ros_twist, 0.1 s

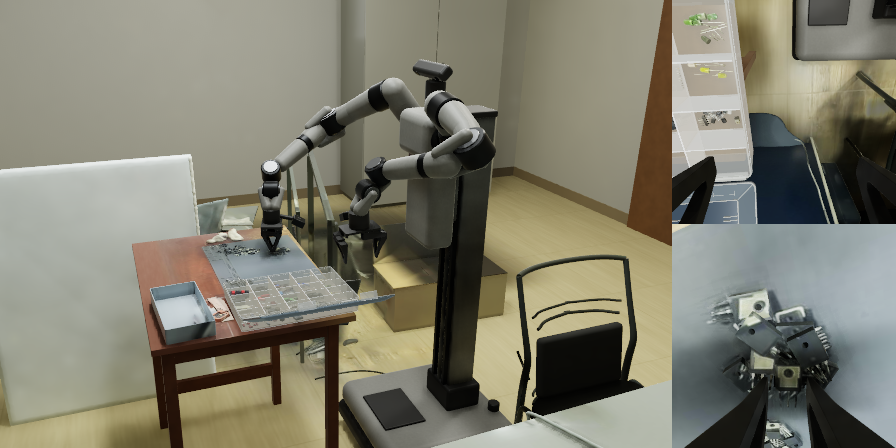R 437 -227 20, 0 -1 -100, 31 95 -1, 23. L 285 172 124, -6 -2 -100, -100 1 6, 89. Camera 911 1702 823, -32 -88 -34, -94 34 0

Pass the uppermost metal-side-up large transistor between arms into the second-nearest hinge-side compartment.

right_twist: {linear: {x: -0.006, y: 0.002, z: -0.007}, angular: {x: 0.00, y: 0.00, z: 0.00}}
right_gripper: {position: 0.024}
left_twist: {linear: {x: 0.000, y: 0.000, z: 0.000}, angular: {x: 0.00, y: 0.00, z: 0.00}}
left_gripper: {position: 0.089}
